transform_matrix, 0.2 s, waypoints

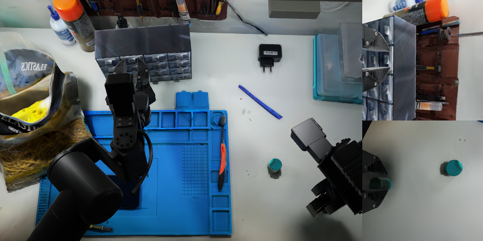R 239 -261 70, -12 -8 -99, 53 -85 0, 25. L 512 158 136, 92 12 -38, 13 -99 0, 29. Camera 157 10 867, 30 4 -95, 5 -100 -3
right matrix: 0.837 0.533 -0.124 0.239 0.528 -0.846 -0.078 -0.261 -0.146 0.000 -0.989 0.070; gripper: 0.025
left matrix: 0.378 0.128 0.917 0.512 0.047 -0.992 0.119 0.158 0.925 -0.002 -0.381 0.136; gripper: 0.029

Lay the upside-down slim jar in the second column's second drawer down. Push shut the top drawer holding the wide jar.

right matrix: 0.837 0.535 -0.117 0.240 0.529 -0.845 -0.077 -0.261 -0.140 0.002 -0.990 0.069; gripper: 0.017
left matrix: 0.383 0.126 0.915 0.502 0.048 -0.992 0.117 0.157 0.923 -0.001 -0.386 0.120; gripper: 0.028
